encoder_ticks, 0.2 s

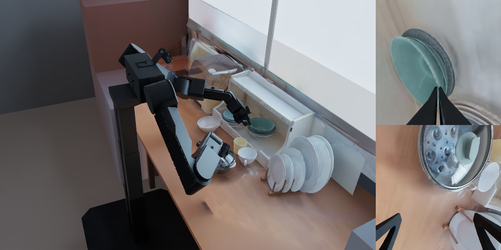R joints -7 60 37 -125 6 52 41, 384 -253 138, 43 15 -89, 80 39 46, 99. L joints 49 -7 -52 55 -29 -46 -29, 718 37 95, 59 -13 -80, -76 23 -61, 2. Torso joints 40. Base. Camera -251 -1417 1253, 31 77 -56, 93 -37 0
1966,2733,2471,626,2121,2645,2519,99,2600,1973,1457,2669,1717,1523,1714,2,40,0,0,2048

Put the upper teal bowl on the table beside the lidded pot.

1966,2733,2471,626,2121,2645,2519,100,2598,1967,1459,2676,1717,1525,1717,0,40,0,0,2048
